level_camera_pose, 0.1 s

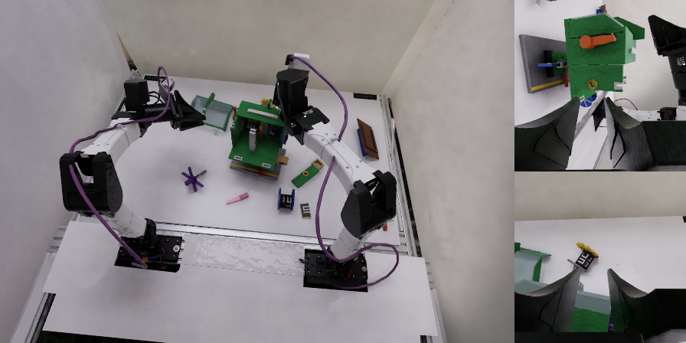R 106 631 621, 7 30 95, 99 7 -9, 35. L -172 695 559, 88 28 39, 35 -93 -12, 33. Camera 922, 2 88 47, 100 -2 0
R526658405507530595599507491035 L457674390588528539535407488033

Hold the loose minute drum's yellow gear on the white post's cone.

R528656411484528595599507515076 L457674390588528539535407488034
